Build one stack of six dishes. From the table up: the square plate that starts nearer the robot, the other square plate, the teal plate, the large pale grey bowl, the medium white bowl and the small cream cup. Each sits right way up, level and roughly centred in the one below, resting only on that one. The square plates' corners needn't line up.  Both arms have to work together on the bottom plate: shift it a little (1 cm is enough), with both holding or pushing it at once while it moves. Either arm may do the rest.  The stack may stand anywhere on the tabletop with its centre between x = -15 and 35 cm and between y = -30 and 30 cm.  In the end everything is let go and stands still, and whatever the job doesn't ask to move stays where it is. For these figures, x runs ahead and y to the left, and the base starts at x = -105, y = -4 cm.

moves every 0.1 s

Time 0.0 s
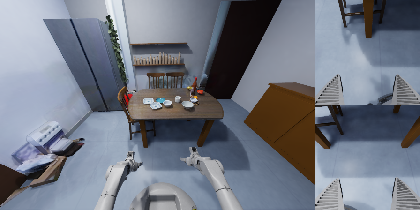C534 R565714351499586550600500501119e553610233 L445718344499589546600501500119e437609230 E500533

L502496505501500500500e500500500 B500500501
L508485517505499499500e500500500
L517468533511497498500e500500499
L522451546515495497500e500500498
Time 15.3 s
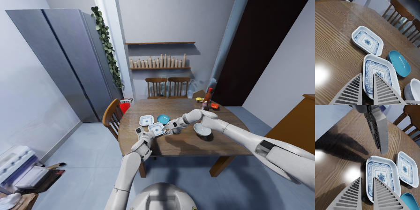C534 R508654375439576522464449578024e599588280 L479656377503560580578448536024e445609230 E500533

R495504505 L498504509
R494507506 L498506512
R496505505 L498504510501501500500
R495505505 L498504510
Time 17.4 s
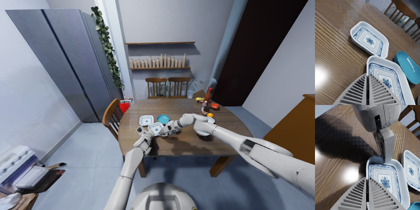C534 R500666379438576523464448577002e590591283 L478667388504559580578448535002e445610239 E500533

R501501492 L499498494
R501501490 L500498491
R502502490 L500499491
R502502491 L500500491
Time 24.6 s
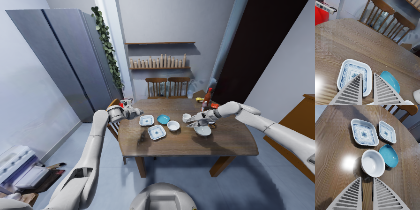C534 R558638382446576537485448584023e617578266 L460629408526561575586451510023e419597268 E500533

L488536517499499497500e494496502
L485540516500499497500e493495502
L482541514e492495502
L479542511e492495502
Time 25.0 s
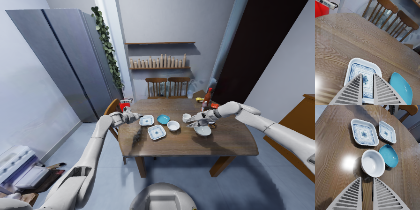C534 R558638382446576537485448584023e617578266 L455646414528560575585448510023e417595269 E500533

L479539507500500500500e493495502
L481532505501501500500e494495502
L485524502501501501500e495496501
L490514501e497498501
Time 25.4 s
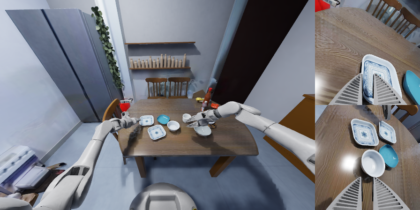C534 R558638382446576537485448584023e617578266 L448658415528560575585448509023e415593269 E500533

L495505501e499499500
L498500501
hold
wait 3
L501503505501501500500
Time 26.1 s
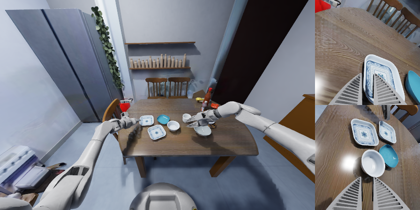C534 R558638382446576537485448584023e617578266 L448659416529560575585449508023e414593270 E500533

L503508509
L500505508
L502504509
L504507510
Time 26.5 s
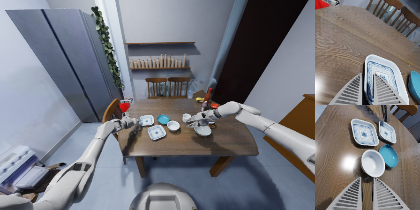C534 R558638382446576537485448584023e617578266 L448662419529559575586449508023e415592273 E500533

L503504508500501499500
L503502507
L502504508
L503505509
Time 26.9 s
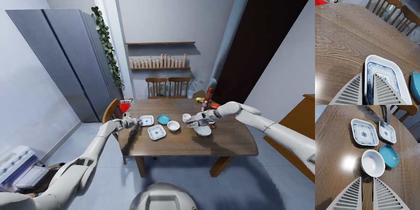C534 R558638382446576537485448584023e617578266 L449665422530559575585448507023e416590277 E500533

L504504509
L503501505
L501501504500500500490
L499504504500500500490
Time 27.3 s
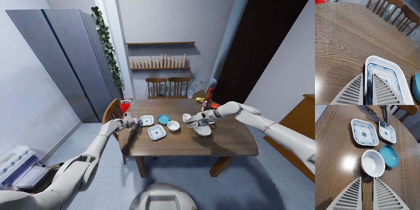C534 R558638382446576537485448584023e617578266 L449666423530560575585448507016e417589279 E500533

L499502503500500500482
L501500501500500500488
hold
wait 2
L501497500
